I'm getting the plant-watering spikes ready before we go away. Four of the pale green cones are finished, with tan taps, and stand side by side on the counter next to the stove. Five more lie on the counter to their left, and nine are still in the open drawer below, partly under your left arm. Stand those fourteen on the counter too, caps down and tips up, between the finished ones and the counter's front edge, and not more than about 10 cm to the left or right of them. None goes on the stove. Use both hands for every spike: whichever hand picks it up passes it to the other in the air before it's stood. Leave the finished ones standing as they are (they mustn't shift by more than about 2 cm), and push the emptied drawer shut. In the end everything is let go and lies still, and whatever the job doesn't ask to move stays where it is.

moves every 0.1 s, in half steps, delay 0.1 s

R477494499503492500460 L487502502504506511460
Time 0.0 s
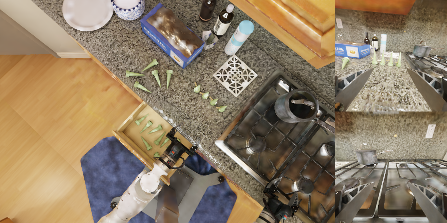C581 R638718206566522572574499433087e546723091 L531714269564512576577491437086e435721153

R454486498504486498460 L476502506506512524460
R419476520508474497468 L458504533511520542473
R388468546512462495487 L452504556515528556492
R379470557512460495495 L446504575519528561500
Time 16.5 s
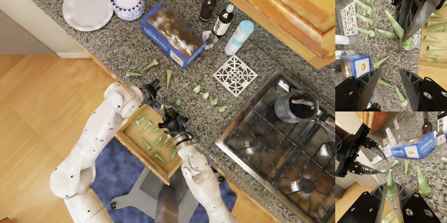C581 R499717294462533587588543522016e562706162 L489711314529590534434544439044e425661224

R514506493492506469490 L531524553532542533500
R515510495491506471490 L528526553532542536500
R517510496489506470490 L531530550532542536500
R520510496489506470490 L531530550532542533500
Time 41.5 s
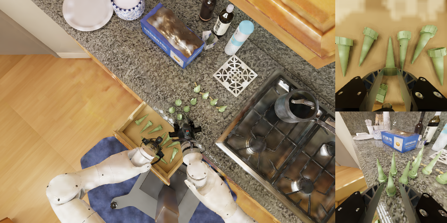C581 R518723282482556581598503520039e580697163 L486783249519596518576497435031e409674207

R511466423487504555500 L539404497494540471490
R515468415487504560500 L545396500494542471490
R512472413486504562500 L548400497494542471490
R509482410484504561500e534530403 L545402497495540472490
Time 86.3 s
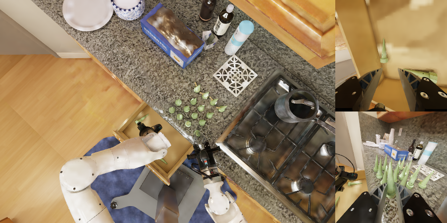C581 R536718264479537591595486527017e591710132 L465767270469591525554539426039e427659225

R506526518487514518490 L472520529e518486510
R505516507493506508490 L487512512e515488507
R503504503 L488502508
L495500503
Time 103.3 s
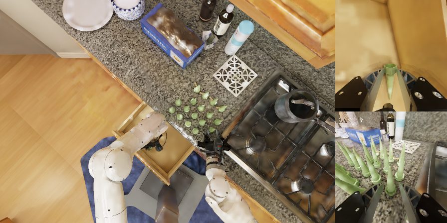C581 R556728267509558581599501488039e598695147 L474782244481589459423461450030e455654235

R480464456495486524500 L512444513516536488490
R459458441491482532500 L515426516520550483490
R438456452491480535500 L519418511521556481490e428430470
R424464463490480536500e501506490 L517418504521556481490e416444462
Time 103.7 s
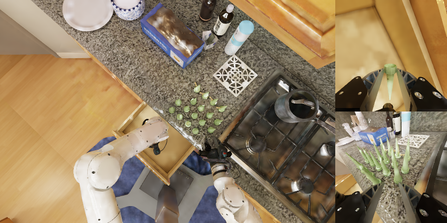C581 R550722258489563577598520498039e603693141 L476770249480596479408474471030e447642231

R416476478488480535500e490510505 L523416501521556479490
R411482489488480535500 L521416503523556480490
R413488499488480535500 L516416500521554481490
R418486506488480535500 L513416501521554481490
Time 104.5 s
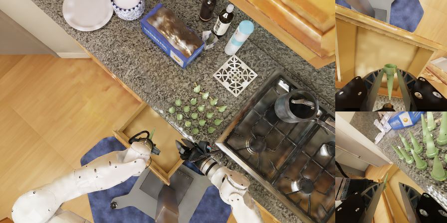C581 R512714254435554554571568517039e596696148 L479737252505598518411496545030e406648205

R453492502493490520500e499486520 L513432522526528485490e469504447
R495502503 L496460510517520493490e474456459
L492476503507520495490e479438469
R470492498495494515500 L493452505514536491490e478372443
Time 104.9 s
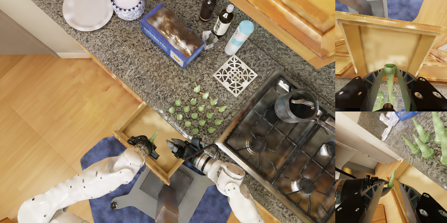C581 R503713254426547548561577519039e594695153 L482729253516595526418498558030e400661196

R437482493491486526500e483494525 L496426507520554486490e476354418
R446486493492488522500e490488523 L495422506523558491490e483356422
R473494498495494512500 L491426498521560500490e493362435
R487498499498496506500 L494448489515550507490e503390460
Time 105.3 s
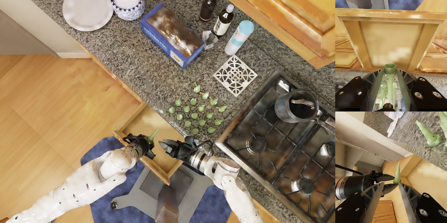C581 R494710253417538540548586519039e592695156 L482722257530590531425502566030e396652188

R496498499 L496470483508536509490e509426481
L499490489502516507490e505468494
hold
hold
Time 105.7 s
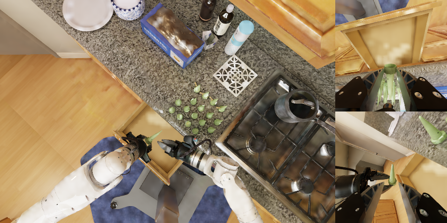C581 R493710252415537539546587519039e591695156 L481717255532590530439496579030e396640184

hold
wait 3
R482512508
R464522514500502500500
R456524515
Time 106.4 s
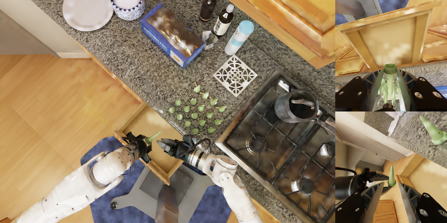C581 R491711254416537539547586519039e589695157 L481717255532590530439495579030e397639184

R459524517 Le507466495
R473516513502502501491e490492515 Le510458495
R483510507500502500491e501488508
R496504505500500500465
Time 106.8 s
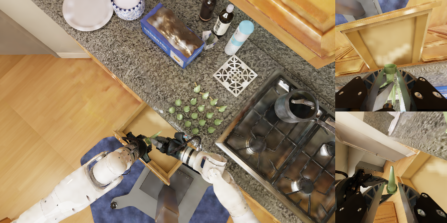C581 R484715256416537540547586519033e585695161 L481717255532590530439495579030e398635183

R496500502500500500470 Le511462496
R497500500500500500484 Le512462495
R497498500500500500484
R497498500500500500484
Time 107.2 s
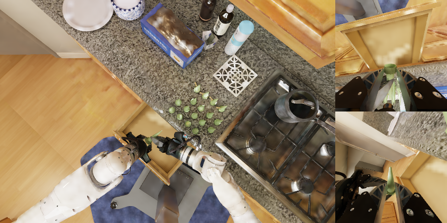C581 R483715257416537540547586519018e585695161 L481717255532590530439495579030e399632183

hold
L500498500501500498515
L500498500501500498515
L488506490501498496512
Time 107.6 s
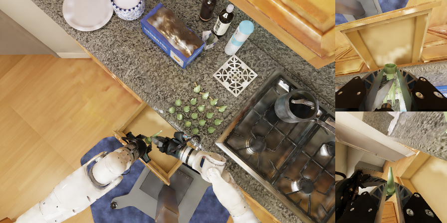C581 R483715257416537540547586519018e585694161 L481717255532590530439495579037e399630182

Re509488502 L473512482501496493500e512446455
R520504499502504491490e522484496 L454534465502492489500e516438432
R544508501507508482490 L440556453503488487500
R574506498513514469490 L440566440500486484500
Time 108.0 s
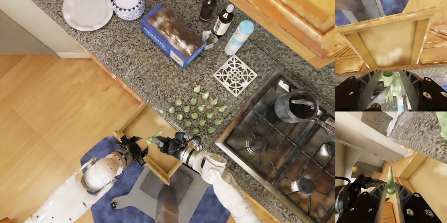C581 R486716257419540542551584519018e588692160 L474721251537586534436497577043e401622172

R597508494517520456490 L445566442502486483500
R604504493519520453490 L448570441502486483460
R597504489519518453490 L450570441502486483460
R600504491519520453490e532490467 L452574442502486483473
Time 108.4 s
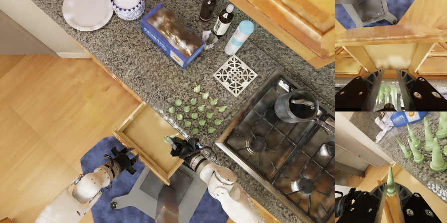C581 R507718257442556559577561518018e598688154 L464734240545580541429503571018e402619164

R599502490518520455490e525496468 L451578447502486483493e491516532
R600504491517520456490 L460584452502486483500e482536551
R602506493517520453490 L461590456502486486500
R596508496517520456490 L477590472501486487500
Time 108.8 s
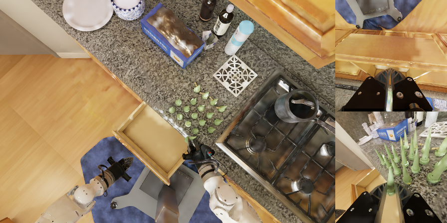C581 R531719256475562574596528509018e603686148 L457750231551572547425511565000e400625171

R589512501517518459490 L486588488502488489500
R557518504509512471490e497512495 L496560499502494494500
R526522507504508483490e489516504 L493540502
R506516505502504494490 L498514506e503512521
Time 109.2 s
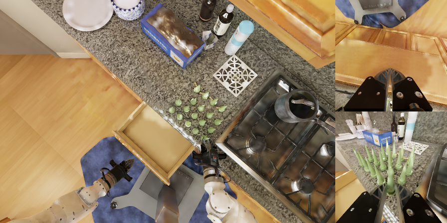C581 R547721258500558582600502499018e605686145 L456765228553568551422516560000e396639182

R501510498 L495502503
L496500502
hold
L496498502
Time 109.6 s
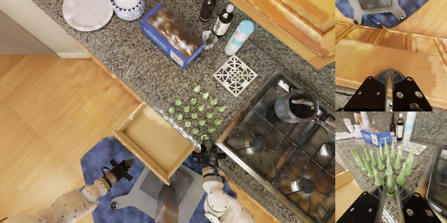C581 R547723258502557582600500498018e604687146 L456766229553568551422516560000e396640184

L496498502
hold
hold
hold
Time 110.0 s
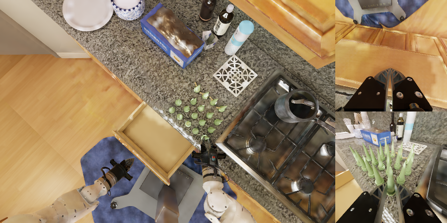C581 R547723258502557582600500498017e604687146 L456766229553568551421516560000e396641184

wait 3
R502510501 L506500508
R502522501 L514500517
R503526500 L520496523
R503524500 L521496518
R503514500 L521498516
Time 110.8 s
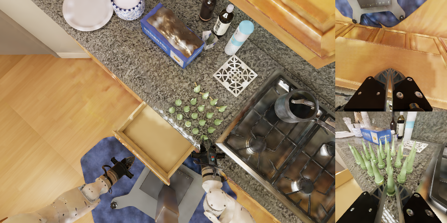C581 R547726258501557582600500498017e604688145 L458766232552568551421515560000e396641184

R503510500 L521498516
R502506501498500499523 L521498518
R503504500498500499523 L529494525
R500502500500500500517 L535492533
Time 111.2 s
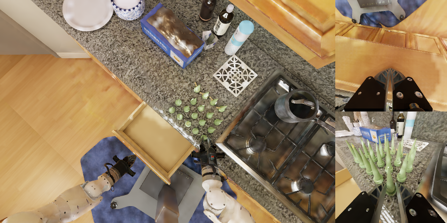C581 R547728258501558582600500498029e604689145 L460767234552569551421515559000e396642185

L539492537504502495500
R501488487 L549492548504502495500
R501476474 L555492558
R502442462 L569490576505500497500
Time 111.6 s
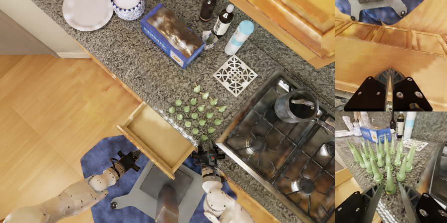C581 R547727256502558582600500498039e605688144 L467767241552569551421516560000e397646188

R503416457 L580488588507500495500
R503404463503498500540 L586486593507502492500
R505412464501498498540e511484494 L583486593507502495500
R504436474501500498533e505490497 L580488594505500497500
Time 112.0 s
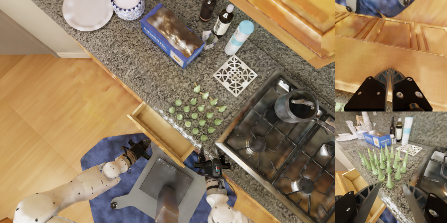C581 R549711247501558581600500498063e608684142 L481768257553567552422516560000e400655197

R499462483503500500514 L580488594505500497500
R501484493501500498505 L577488591507502495500
R501492498 L574488588505500494500
L556488570
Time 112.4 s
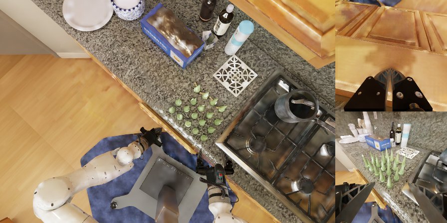C581 R549705244502558582600499498086e609682141 L496767274555565553422517560000e406663207

Re508482499 L540488551
Re510478498 L522496530e512522508
L516498519e506518502
L511496515
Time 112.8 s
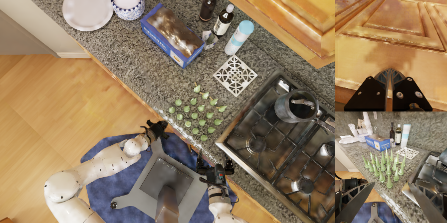C581 R549704245502557582600499498086e610680142 L503767282555564553422517561000e411668211

L511494512
L511492509
Re507486498 L511490509
Re505488497 L511488509
